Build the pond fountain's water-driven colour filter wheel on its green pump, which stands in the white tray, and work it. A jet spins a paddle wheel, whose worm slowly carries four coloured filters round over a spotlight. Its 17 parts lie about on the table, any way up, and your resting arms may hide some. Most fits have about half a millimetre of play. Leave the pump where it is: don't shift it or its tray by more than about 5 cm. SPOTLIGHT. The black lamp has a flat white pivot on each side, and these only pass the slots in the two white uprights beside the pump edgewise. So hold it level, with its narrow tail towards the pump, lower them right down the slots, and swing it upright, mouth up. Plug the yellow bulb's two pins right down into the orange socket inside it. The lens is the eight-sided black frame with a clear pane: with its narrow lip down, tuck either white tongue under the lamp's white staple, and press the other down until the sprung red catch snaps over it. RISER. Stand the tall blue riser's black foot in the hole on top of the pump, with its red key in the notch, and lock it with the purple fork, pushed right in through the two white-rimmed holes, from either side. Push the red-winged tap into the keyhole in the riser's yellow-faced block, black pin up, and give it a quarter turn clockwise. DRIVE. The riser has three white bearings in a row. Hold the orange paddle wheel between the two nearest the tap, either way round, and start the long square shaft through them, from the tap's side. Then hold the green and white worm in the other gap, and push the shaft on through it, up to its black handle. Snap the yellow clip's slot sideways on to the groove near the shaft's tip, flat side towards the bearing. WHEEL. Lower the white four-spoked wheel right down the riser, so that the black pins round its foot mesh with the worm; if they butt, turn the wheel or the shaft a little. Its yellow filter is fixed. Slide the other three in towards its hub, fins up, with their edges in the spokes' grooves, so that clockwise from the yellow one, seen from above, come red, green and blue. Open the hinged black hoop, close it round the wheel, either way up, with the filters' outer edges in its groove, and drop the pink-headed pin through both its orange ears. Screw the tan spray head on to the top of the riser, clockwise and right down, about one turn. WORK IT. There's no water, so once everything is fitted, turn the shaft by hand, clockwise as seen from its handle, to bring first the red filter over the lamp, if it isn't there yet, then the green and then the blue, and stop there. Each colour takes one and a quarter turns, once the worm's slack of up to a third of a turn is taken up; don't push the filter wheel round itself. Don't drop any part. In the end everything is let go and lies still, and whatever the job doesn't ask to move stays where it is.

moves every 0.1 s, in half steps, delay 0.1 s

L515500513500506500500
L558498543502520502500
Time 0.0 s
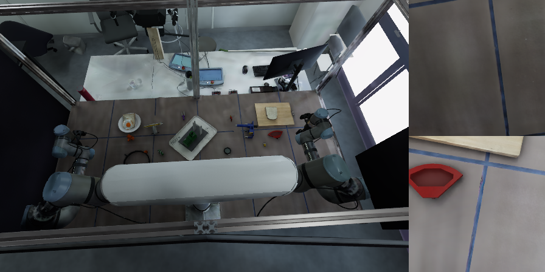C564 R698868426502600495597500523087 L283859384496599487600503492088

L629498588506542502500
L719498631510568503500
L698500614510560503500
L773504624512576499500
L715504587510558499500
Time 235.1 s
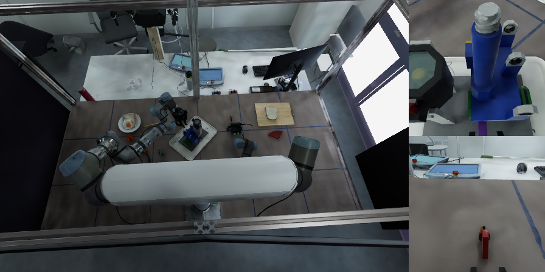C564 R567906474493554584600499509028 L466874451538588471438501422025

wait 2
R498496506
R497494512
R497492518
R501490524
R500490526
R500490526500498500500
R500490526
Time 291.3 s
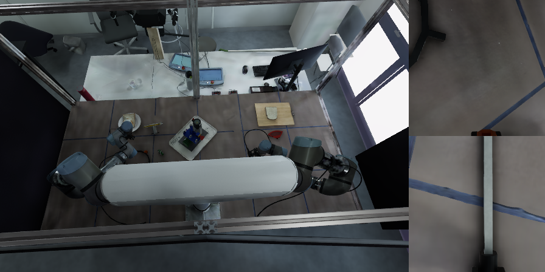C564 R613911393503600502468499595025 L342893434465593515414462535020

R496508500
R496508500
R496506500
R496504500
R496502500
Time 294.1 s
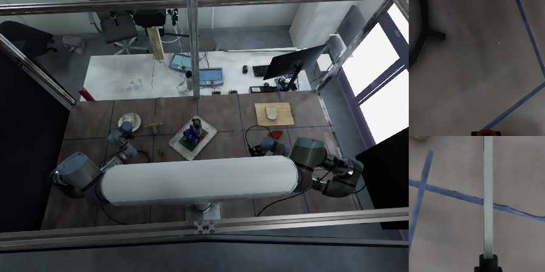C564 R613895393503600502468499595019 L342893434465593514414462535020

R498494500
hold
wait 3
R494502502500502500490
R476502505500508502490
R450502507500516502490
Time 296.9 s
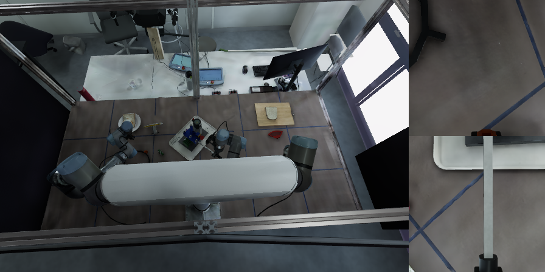C564 R527874388491599491561513578019 L342893434465593514414462535020

R496500498
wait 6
L500482498
L500464498
L500428500
L500398498
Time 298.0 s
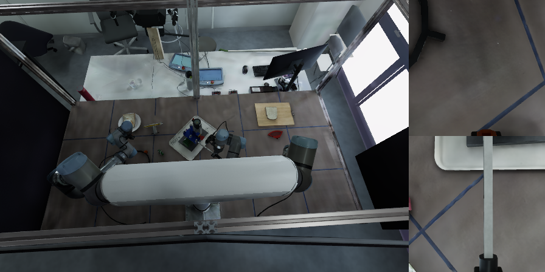C564 R527874387491599490561513578019 L342890434465593515414462535020

L500374500
L500358498
L500350498
L498348498
L498384498
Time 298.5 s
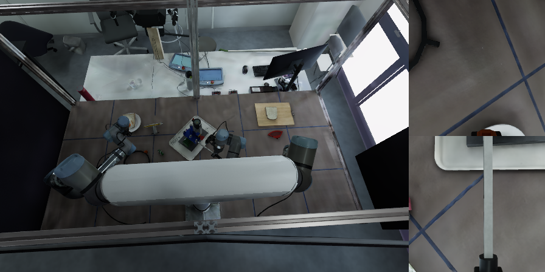C564 R527874387491599490561513578019 L342868434465593514414462535020

L502420500
L502454500
L502476500
L502488500
L502494500
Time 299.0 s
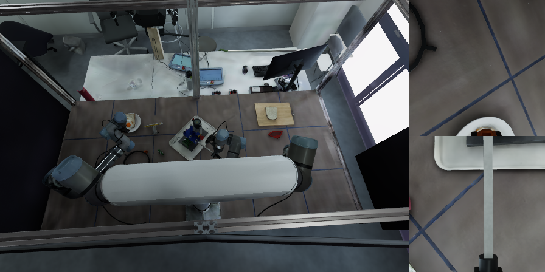C564 R527874387491599490561513578019 L341861434465593514414462535020

L502496500
hold
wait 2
L506502502
L517506511506500500490
L539508524512500499490
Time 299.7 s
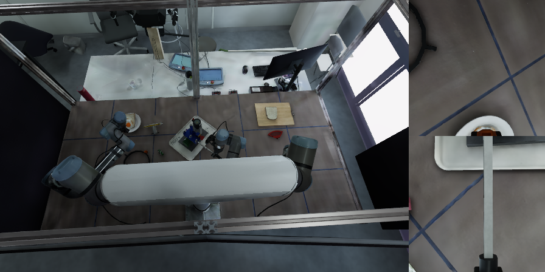C564 R527874387491599490561513578019 L342860434465593515414462535020

L566512538520500495490
L595516552531502492490
L627518563539500486490
L660518569547500479490
L694516571554498469490
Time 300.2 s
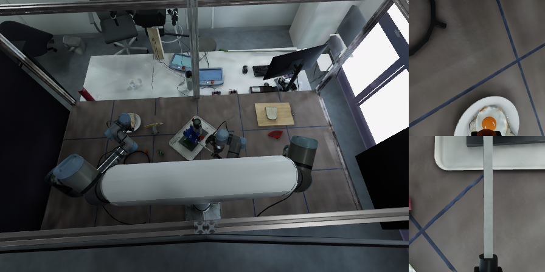C564 R527874387491599490561513578019 L355862441469591528413461530020

L726510569558496459490
L755502561561494447490
L704500542547496457490
L721492529545494447490
L738482514544492436490
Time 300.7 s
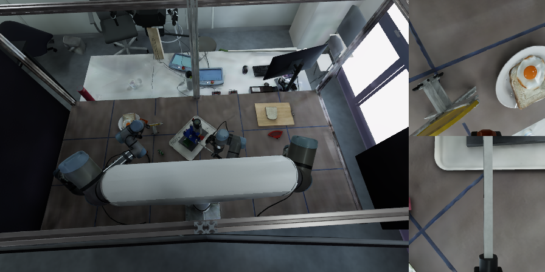C564 R527874387491599490561513578019 L391862451489583555405476518020

L769468498547488421490
L717472493536490432490
L730460477535490422490
L737448458529488410490
L754432439526486395490
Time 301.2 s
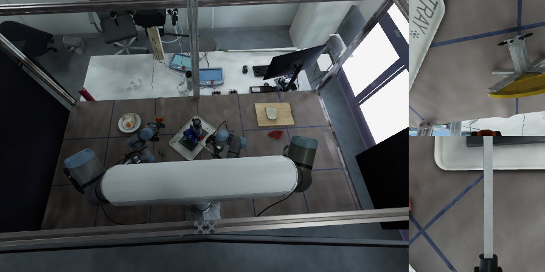C564 R527874387491599490561513578019 L423858451513571570401507512020

L700444446519488413490
L698432431514488405490
L689424419508488398490
L688412403503488388490
L681404392495488380490
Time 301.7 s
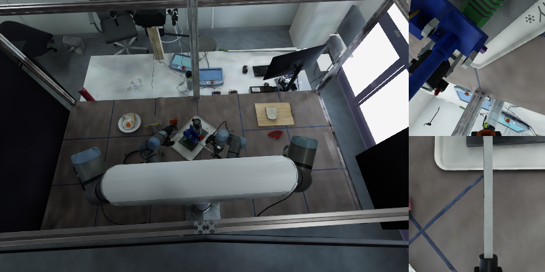C564 R527874387491599490561513578019 L455847441540550577416554508020

L661400387489488379490
L637404388485488383490
L610412394480490391490
L586422405480492403490
L565434420481494417490
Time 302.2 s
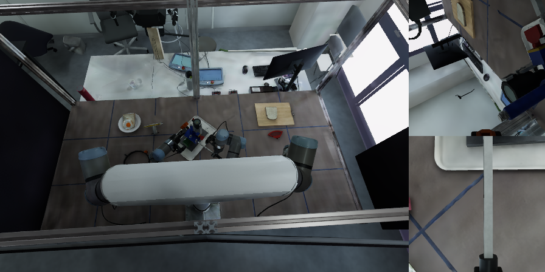C564 R527874387491599490561513578019 L477832425558524578462592500020

L546450435482496433490
L531464454487498451490
L518480469490498467490
L511490483495498482490
L505496490497500490490
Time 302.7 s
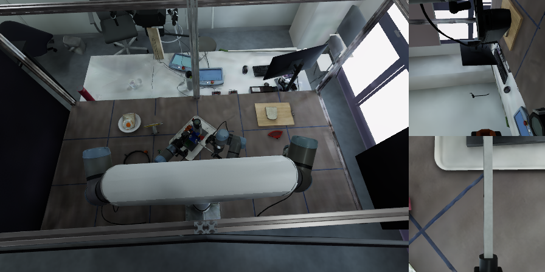C564 R527874387491599490561513578019 L483826417562512578490599492020

L502500494
L502502496
L502504498
L502504498
hold
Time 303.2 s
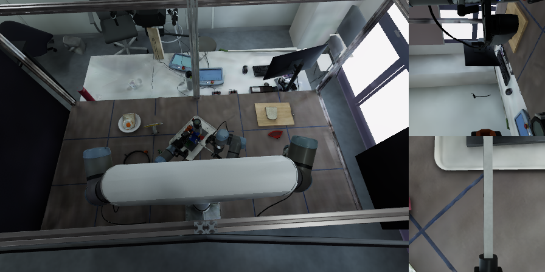C564 R527874387491599490561513578019 L483826416562512578492599492020

hold
L500512500
L500524500
L500534500
L498530500
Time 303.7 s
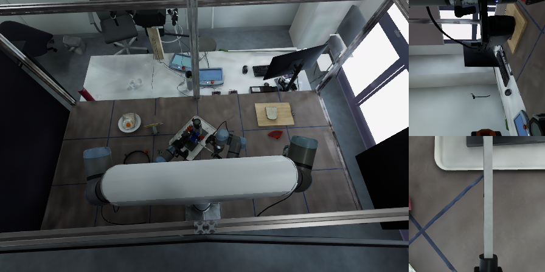C564 R527874387491599490561513578019 L483828416562512577492599491020

L498534500
L498536502
L498542502
L500544502
L500546502
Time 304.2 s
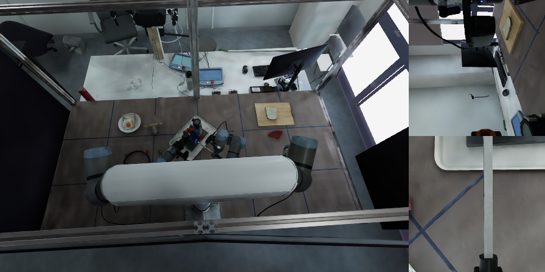C564 R527874387491599490561513578019 L483833416562512577492599491020

L500548500
L500538500
L498538500
L498540502
L498542502
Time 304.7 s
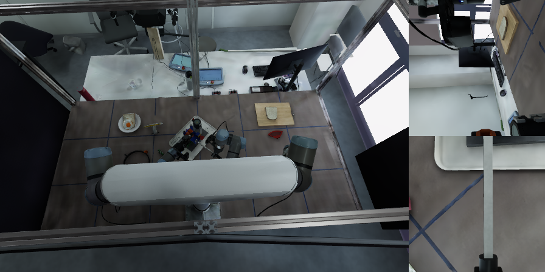C564 R527874387491599490561513578019 L483841416562512577492599491020

L498544502
L500544502
L500542502
L500540502
L500536502
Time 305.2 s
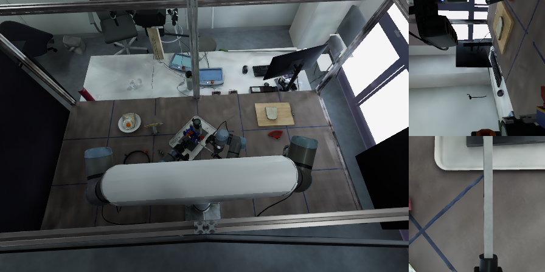C564 R527874387491599490561513578019 L483847416562512577492599491020

L498532500
L498530500
L498526500
L500524502
L500520502
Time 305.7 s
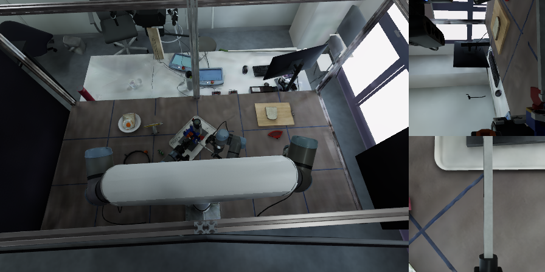C564 R527874387491599490561513578019 L483851416562512577492599491020

L500518502
L500516502
L498516502
L498514502
L498512502
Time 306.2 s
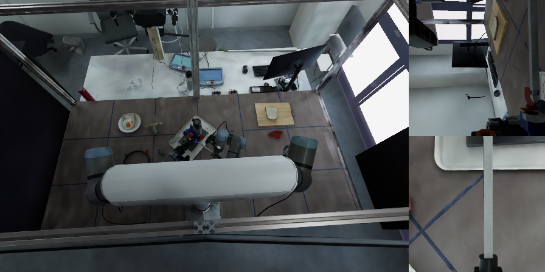C564 R527874387491599490561513578019 L483854416562512577492599491020

L500510502
L500508502
L500508500
L500508500
L498508500
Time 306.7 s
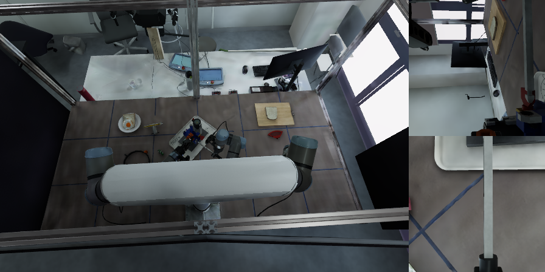C564 R527874387491599490561513578019 L483856416562512577492599491020

L498508502
L498508502
L500506502
L500506502
L500506502
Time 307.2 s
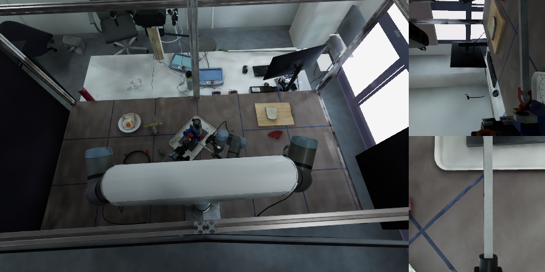C564 R527874387491599490561513578019 L483857416562512577492599491020

L500506502
L498506502
L498504502
hold
hold
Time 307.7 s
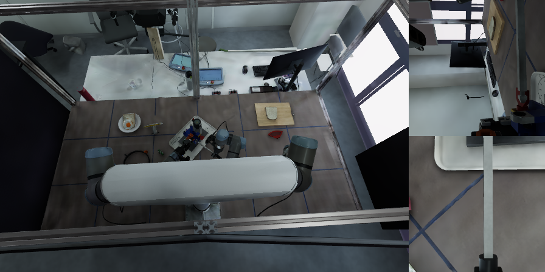C564 R527874387491599490561513578019 L483858416562512577492599491020

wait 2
L500500502
L502502502
L502504502
L502506502
L502506502
L502508502
L502506502
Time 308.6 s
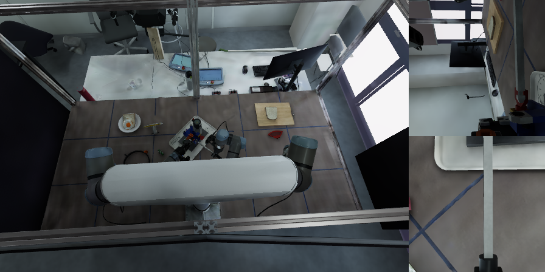C564 R527874387491599490561513578019 L483859416562512577492599492020

L502506502
L502506502
L502506502
L502506502
L504506504
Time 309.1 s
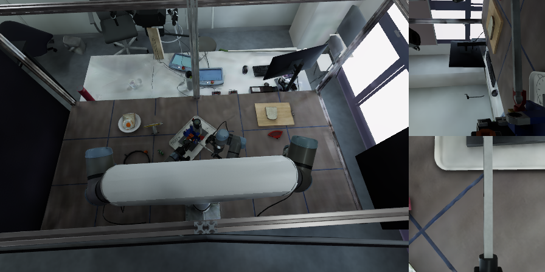C564 R527874387491599490561513578019 L484860417562512577492599492020

L504506504
L502506504
L502506504
L502506504
L502506504
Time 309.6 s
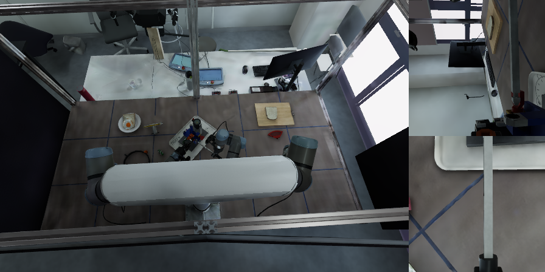C564 R527874387491599490561513578019 L484861417562512577492599492020

L502506504
L502506504
L502506504
L502504502
L502504502
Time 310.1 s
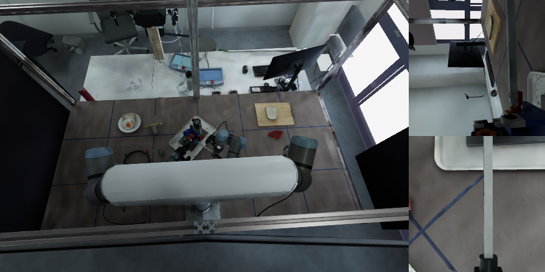C564 R527874387491599490561513578019 L485862417562512577492599492020

L502506502
L502506504
L502506504
L502506506
L502506506
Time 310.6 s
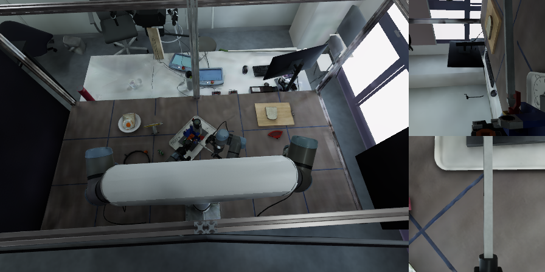C564 R527874387491599490561513578019 L485863418562512577492599492020

L500506506
L500506506
L500506506
L500506506
L500504506
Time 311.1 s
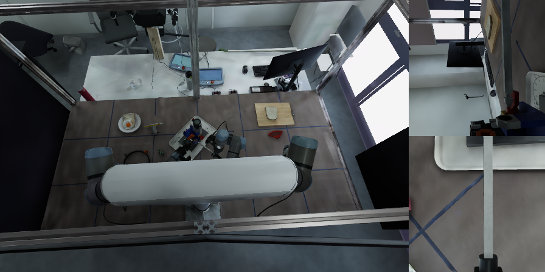C564 R527874387491599490561513578019 L485864419562512577492599492020

L500504504
L500504504
L502504504
L502504504
L502504504
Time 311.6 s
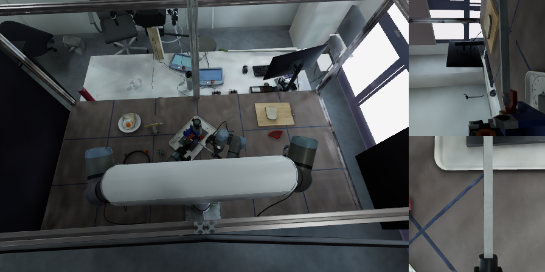C564 R527874387491599490561513578019 L485865419562512577492599492020

L502504504
L502504504
L502504504
L502504504
L502504504
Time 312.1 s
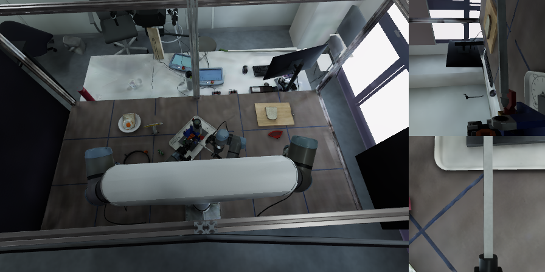C564 R527874387491599490561513578019 L485866419562512577492599492020

L502504504
L502504504
L502504502
L502504504
L502504504
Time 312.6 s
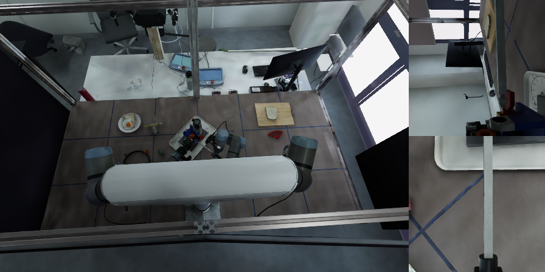C564 R527874387491599490561513578019 L486866420562512577492599492020

L502504504
L502504504
L502506504
L502506504
L502506504
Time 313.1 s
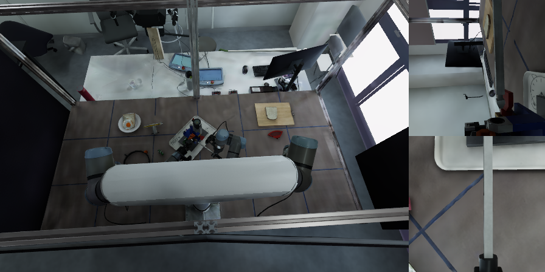C564 R527874387491599490561513578019 L486867420562512577491599492020

L500504504
L502504504
L502504504
L502504504
L502504502
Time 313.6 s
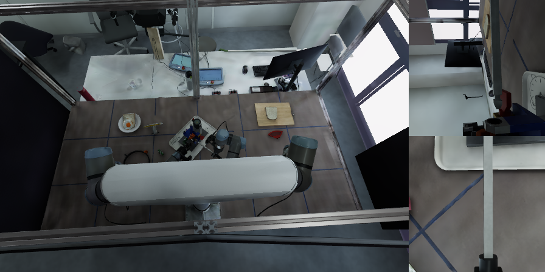C564 R527874387491599490561513578019 L486868421562512577491599492020

L502504502
L502506504
L502506504
L502506504
L502506504
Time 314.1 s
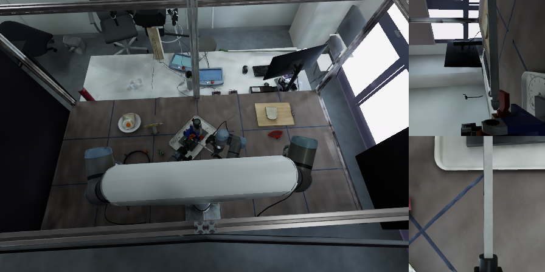C564 R527874387491599490561513578019 L487869421562512577491599492020

L502506504
L504506504
L502504502
L502504504
L502504504
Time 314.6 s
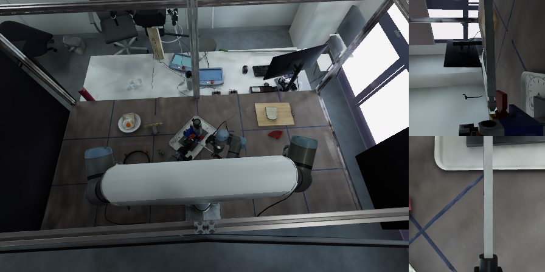C564 R527874387491599490561513578019 L487870421562512577492599492020

L502506504
L504506504
L502504504
L502502502
hold
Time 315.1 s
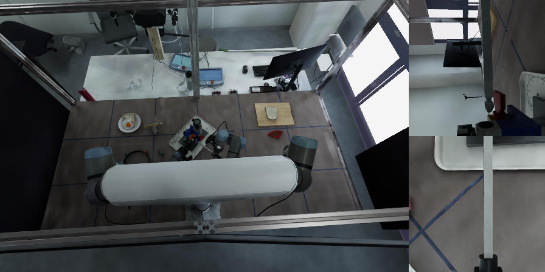C564 R527874387491599490561513578019 L487871422562512578491599492020

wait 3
R500500502502502502490
R498500504
R494500506
R492500508
R487500509
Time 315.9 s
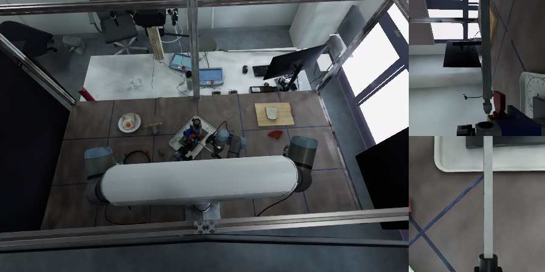C564 R526874388490599491561513578019 L487871422562512577492599492020

R485500511
R487500511
R489500511
R491500510
R492500508
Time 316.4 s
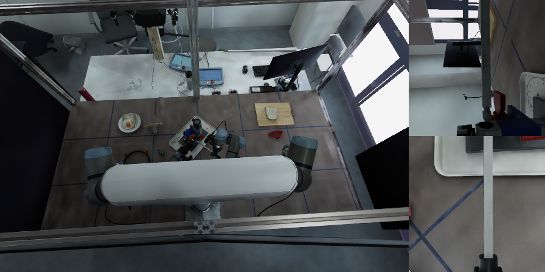C564 R524874389490599491561513578019 L487871422562512577492599492020

R492500508
R494500508
R494500506
R494500506
R494500506
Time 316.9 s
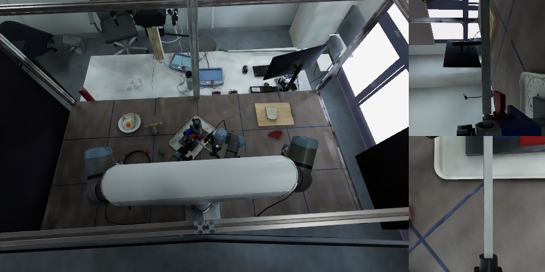C564 R523874390490599491561513578019 L487871422562512577492599492020

R494500506
R494500508
R492500508
R492500508
R492500508
